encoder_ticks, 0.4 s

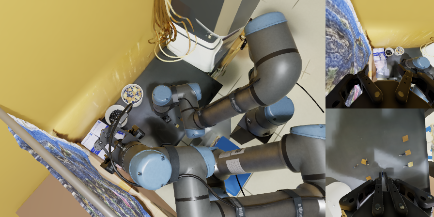R joints -41 -111 -126 -33 90 -205, 404 36 14, 0 0 -100, -96 28 0, 10. L joints -46 -54 -110 -84 70 40, 377 288 470, 50 1 -87, 0 -100 -1, 88. Camera 194 294 1255, 18 -22 -96, -79 -62 0
1582,791,612,1668,3070,-288,10,1528,1439,800,1092,2847,2499,88

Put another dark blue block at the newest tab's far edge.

1583,791,611,1668,3070,-282,0,1528,1439,800,1092,2847,2499,88
